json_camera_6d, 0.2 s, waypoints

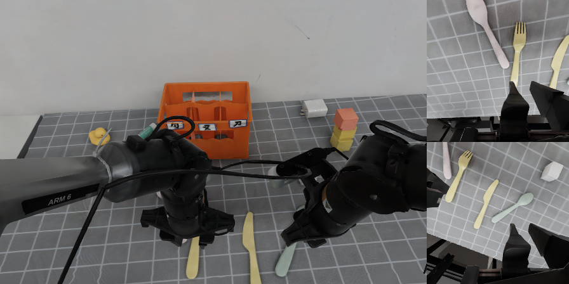R 161 141 495, -2 53 85, 91 -35 24, 31. L -37 170 529, 4 67 74, 100 4 -9, 32. Camera 568, -4 -67 -74
{"right": {"position": [0.161, 0.141, 0.495], "rotation": [-0.424, -0.776, 0.467, 0.905, -0.349, 0.242], "gripper": 0.031}, "left": {"position": [-0.037, 0.170, 0.529], "rotation": [0.089, -0.738, 0.669, 0.995, 0.039, -0.089], "gripper": 0.032}}

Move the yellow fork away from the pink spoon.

{"right": {"position": [0.161, 0.141, 0.495], "rotation": [-0.424, -0.776, 0.468, 0.905, -0.349, 0.242], "gripper": 0.031}, "left": {"position": [-0.038, 0.171, 0.531], "rotation": [0.084, -0.736, 0.672, 0.996, 0.038, -0.083], "gripper": 0.031}}
